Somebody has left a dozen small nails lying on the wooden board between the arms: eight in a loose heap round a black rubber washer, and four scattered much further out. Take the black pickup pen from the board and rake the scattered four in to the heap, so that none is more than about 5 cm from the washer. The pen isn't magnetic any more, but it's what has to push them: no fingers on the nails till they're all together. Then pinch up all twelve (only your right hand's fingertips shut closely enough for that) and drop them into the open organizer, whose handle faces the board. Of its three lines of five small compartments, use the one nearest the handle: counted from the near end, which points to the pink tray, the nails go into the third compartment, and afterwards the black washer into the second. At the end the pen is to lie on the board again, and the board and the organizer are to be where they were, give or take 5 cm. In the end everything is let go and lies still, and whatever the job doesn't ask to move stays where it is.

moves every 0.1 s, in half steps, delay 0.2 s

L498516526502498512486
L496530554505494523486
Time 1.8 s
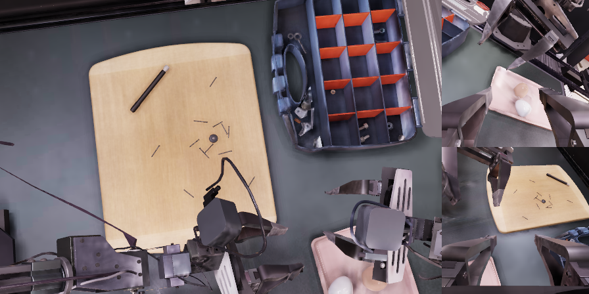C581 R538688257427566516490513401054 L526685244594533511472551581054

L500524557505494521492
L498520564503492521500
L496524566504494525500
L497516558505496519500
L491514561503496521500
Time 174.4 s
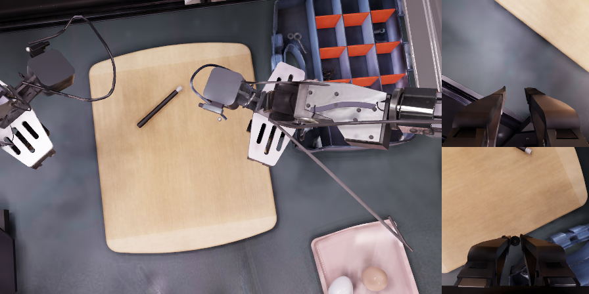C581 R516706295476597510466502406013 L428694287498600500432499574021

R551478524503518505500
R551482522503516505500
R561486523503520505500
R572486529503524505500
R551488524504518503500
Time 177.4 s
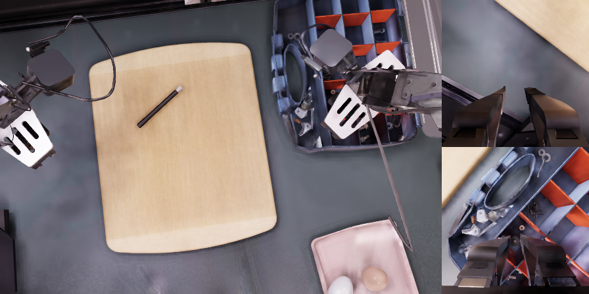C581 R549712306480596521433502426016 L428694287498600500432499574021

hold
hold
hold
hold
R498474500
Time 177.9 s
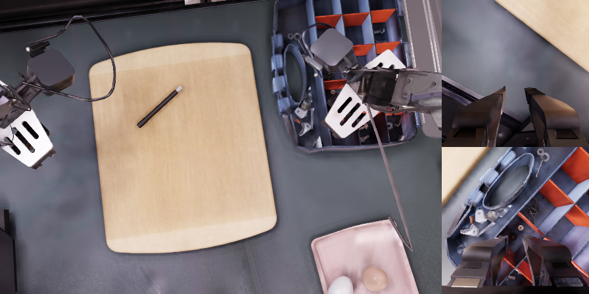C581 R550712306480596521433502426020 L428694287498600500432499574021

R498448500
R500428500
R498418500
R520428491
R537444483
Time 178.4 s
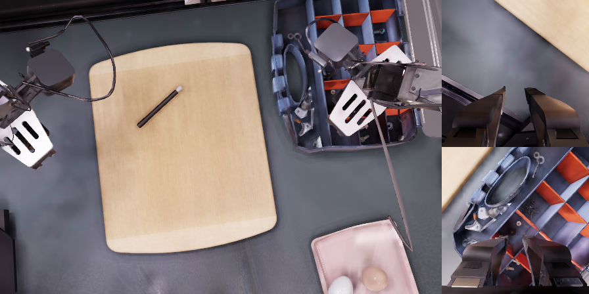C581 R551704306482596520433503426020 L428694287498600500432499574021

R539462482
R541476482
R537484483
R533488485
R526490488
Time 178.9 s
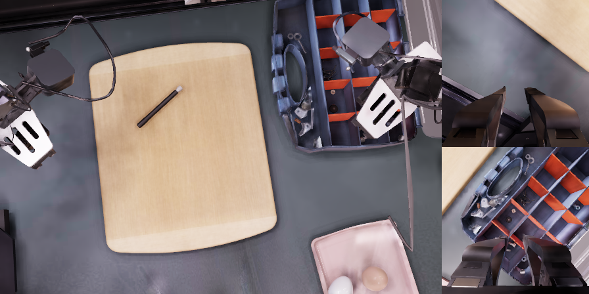C581 R558695303480596521432502426020 L428694287498600500432499574021

R524492491
R520494491
R517496492
R517496492
R517496492
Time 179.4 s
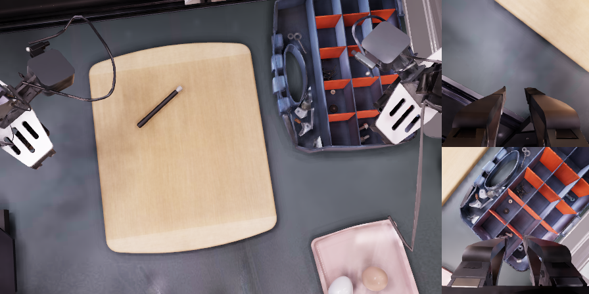C581 R563693301480596521432502426020 L428694287498600500432499574021

R515498494
R509500495
R505502497
hold
hold
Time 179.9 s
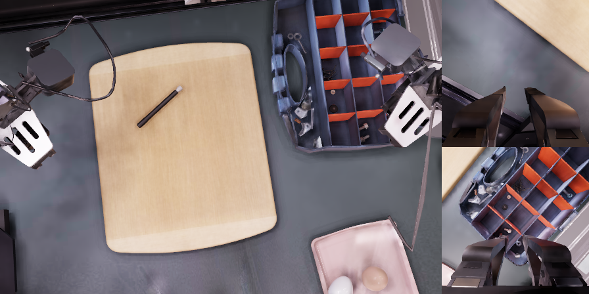C581 R565692300480596521432502426020 L428694287498600500432499574021

hold
hold
hold
hold
hold
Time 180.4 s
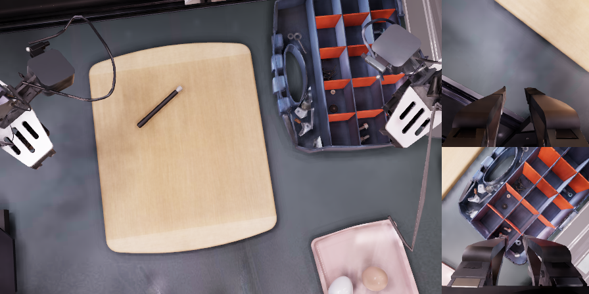C581 R565693300480596521433502426020 L428694287498600500432499574021

hold
hold
hold
hold
hold
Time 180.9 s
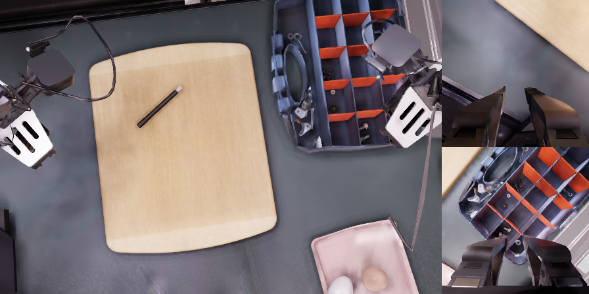C581 R565693300480596521433502426020 L428694287498600500432499574021

hold
hold
hold
hold
hold
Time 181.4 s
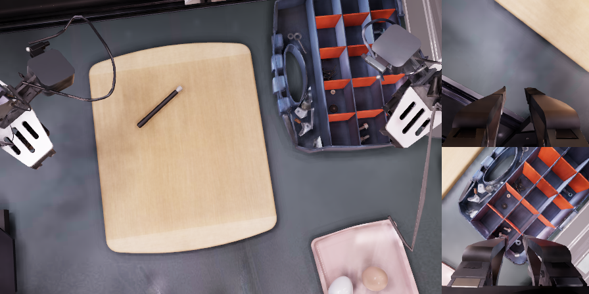C581 R565693300480596521433502426020 L428694287498600500432499574021

done
